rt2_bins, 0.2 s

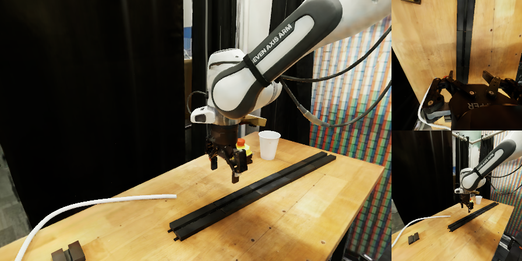R 535 106 119, -1 -1 -100, -100 -1 1, 85. Camera 87 492 482, 78 -51 -35, -56 -83 -4

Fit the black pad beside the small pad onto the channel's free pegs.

0 128 128 128 128 128 128 0
